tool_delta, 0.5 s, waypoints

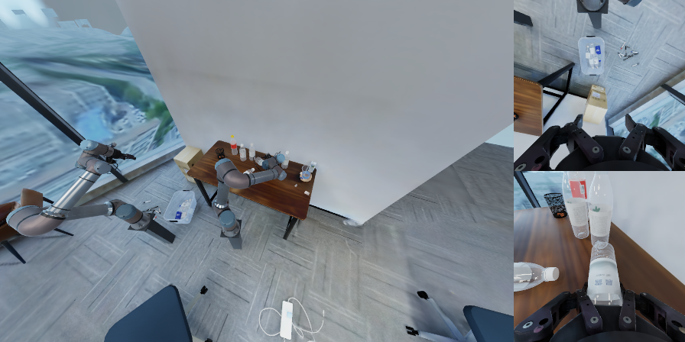R 73 1085 1006, -41 78 47, 75 0 66, 60. L -1076 863 875, 4 88 48, -100 1 6, 87. Camera 1125, 0 76 65, 100 0 0

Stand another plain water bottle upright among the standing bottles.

R510555439497438472460 L500500500500500500501
